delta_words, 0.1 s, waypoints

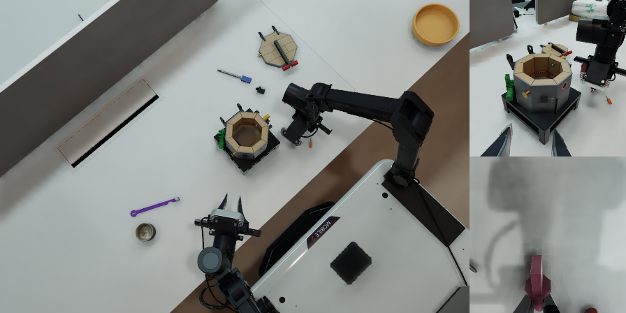R 210 1182 372, 1 100 -1, -76 1 65, 10. L -24 977 97, 17 21 96, 98 -1 -17, 33. Camera 1200, -2 98 22, 100 2 0

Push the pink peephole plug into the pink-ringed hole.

R left 9 up 43 near 13 tipaway 1 cw 1 tipleft 8 close 10 L right 19 up 9 away 11 tipnear 5 ccw 6 tipright 12 close 1
